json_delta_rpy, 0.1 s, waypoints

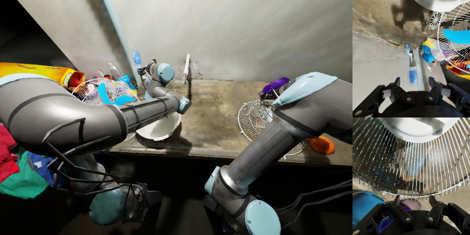R 686 -603 35, 37 -4 -93, 12 99 0, 88. L 731 258 274, 70 55 -45, -59 81 7, 87. Camera 71 -1 772, 51 8 -86, 7 -100 -5

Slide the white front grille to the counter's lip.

{"right": {"position": {"x": -22.7, "y": 9.2, "z": 1.9}, "rotation": {"roll": 0.1, "pitch": 0.3, "yaw": 0.1}}, "left": {"position": {"x": 0.4, "y": 0.3, "z": -0.5}, "rotation": {"roll": -0.2, "pitch": -0.3, "yaw": 0.0}, "grip": 1.00}}
